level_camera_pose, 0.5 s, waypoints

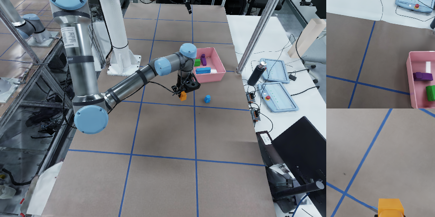R 110 778 634, 0 100 0, -92 0 -40, 31. L 204 652 1374, 42 91 5, 12 0 -99, 87. Camera 1021, 0 83 56, 100 0 0
R527694408500600500408500460031 L551663593542591505512500401087

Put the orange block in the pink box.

R561709438500600500404500471000
